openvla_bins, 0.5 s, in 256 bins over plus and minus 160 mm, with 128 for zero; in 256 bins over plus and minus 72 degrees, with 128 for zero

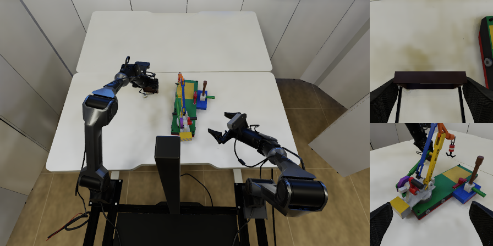R 142 -1 890, -69 -38 62, 68 -63 38, 99. L -187 -193 1122, 20 13 97, 97 12 -22, 82. Camera 968, 2 -50 -87

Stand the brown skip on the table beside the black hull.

128 128 128 128 128 128 255 135 129 129 114 128 82 179
